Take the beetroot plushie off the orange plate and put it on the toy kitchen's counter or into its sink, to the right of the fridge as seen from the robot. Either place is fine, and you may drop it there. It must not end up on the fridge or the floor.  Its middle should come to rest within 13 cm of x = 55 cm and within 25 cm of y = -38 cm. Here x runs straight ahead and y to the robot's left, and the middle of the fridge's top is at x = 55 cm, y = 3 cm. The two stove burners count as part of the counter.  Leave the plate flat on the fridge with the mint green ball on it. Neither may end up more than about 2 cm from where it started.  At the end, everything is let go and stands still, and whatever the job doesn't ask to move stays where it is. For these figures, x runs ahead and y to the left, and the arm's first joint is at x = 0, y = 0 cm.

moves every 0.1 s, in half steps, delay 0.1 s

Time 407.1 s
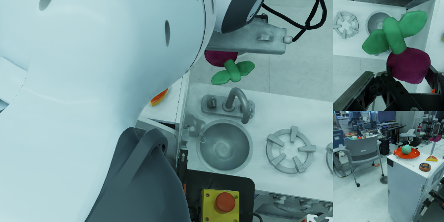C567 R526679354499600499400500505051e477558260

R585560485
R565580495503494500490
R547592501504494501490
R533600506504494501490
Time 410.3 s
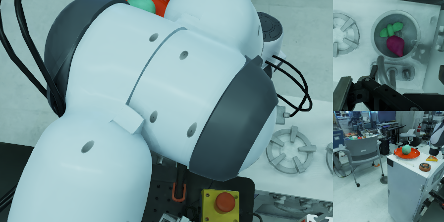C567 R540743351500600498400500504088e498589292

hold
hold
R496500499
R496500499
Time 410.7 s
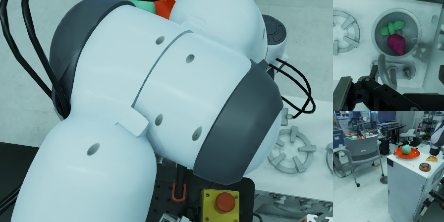C567 R541743351499600499400499503088e499589292

R497500498
R498498496
R498468496
R498438496
R498394496
R496358492
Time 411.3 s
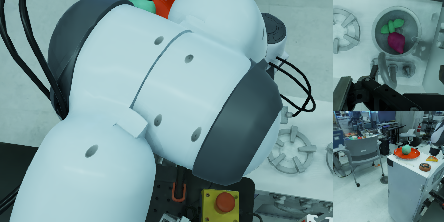C567 R541740353500600501400500503088e497586289

R494344485
R492344478
R490388474
R491434473494500498500
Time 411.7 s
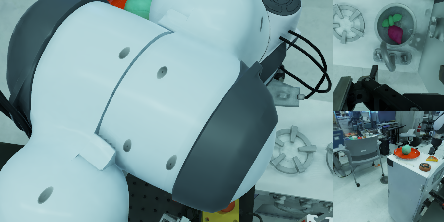C567 R542722355499600502400499503088e494578283

R491472473493500499500
R494492475493500499500
R497498478491500498500
R499494482494500498500
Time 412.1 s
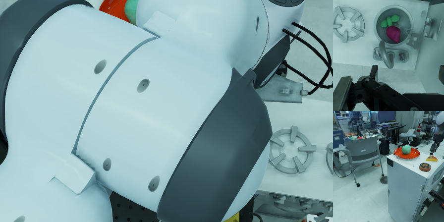C567 R541717353498600502400498503088e492573280

R500492487494500498500
R499490492
R498490496
R498492499
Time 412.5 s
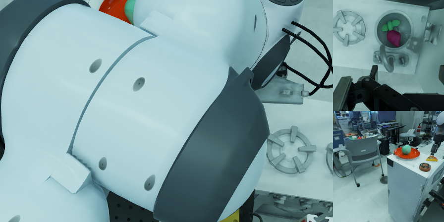C567 R541717351499600500400499502088e491573279

hold
hold
hold
hold
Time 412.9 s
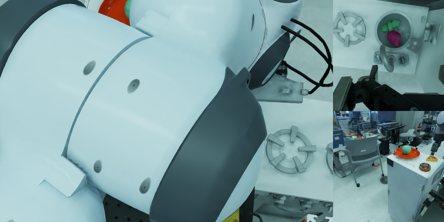C567 R541715351499600499400499503088e490572279

hold
hold
hold
hold
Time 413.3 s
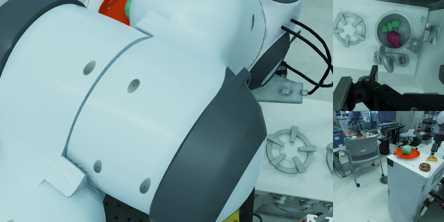C567 R541716351499600499400499504088e490572279

hold
hold
hold
hold
